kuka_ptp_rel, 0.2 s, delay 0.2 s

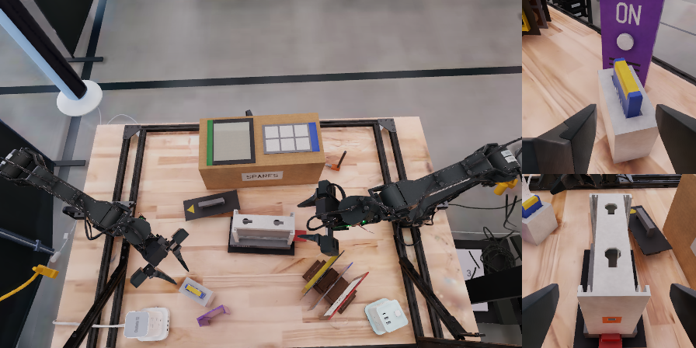R joints 16 66 43 -12 17 11, -50 -104 197, 6 84 -54, 100 -7 0, 79. L joints -29 46 8 11 13 6, -166 234 107, -61 -66 -44, -73 68 1, 41. Camera -291 9 1034, 41 -1 -91, -3 -100 -1

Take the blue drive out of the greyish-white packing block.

R: PTP_REL {A1 0.41, A2 -1.61, A3 -1.78, A4 1.29, A5 0.36, A6 -0.10}
R: GRIP(79.7)
L: PTP_REL {A1 -0.25, A2 0.30, A3 -0.10, A4 0.32, A5 0.22, A6 0.07}
L: GRIP(40.3)
